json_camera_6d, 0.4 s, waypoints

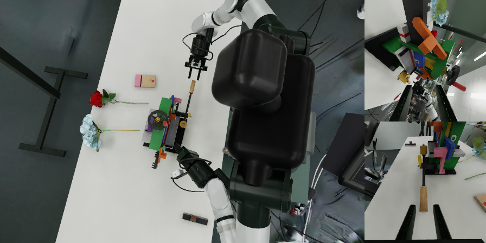R 60 -228 1230, -20 93 32, -97 -22 5, 32. L -5 114 1029, -56 -61 56, -51 -27 -82, 45. Camera 1250, 0 -22 -97
{"right": {"position": [0.060, -0.228, 1.230], "rotation": [-0.116, 0.306, -0.945, -0.974, -0.224, 0.048], "gripper": 0.032}, "left": {"position": [-0.005, 0.114, 1.029], "rotation": [-0.651, 0.741, 0.161, -0.511, -0.272, -0.816], "gripper": 0.045}}

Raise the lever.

{"right": {"position": [0.055, -0.184, 1.252], "rotation": [-0.114, 0.306, -0.945, -0.975, -0.220, 0.046], "gripper": 0.034}, "left": {"position": [-0.005, 0.114, 1.029], "rotation": [-0.651, 0.742, 0.161, -0.511, -0.271, -0.816], "gripper": 0.045}}
